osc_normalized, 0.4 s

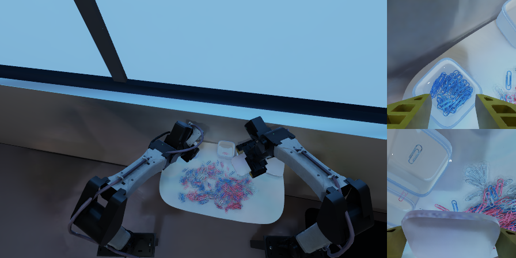R 300 -146 95, 2 18 -98, -90 -43 -9, 79. L 367 82 95, 44 -33 -83, -63 -77 -3, 37. Camera 27 55 898, 46 2 -89, 2 -100 -1

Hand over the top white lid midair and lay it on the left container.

[-0.010, 0.219, 0.017, 0.001, 0.004, 0.280, -0.61, -0.306, -0.126, 0.055, -0.159, -0.182, 0.030, -0.34]
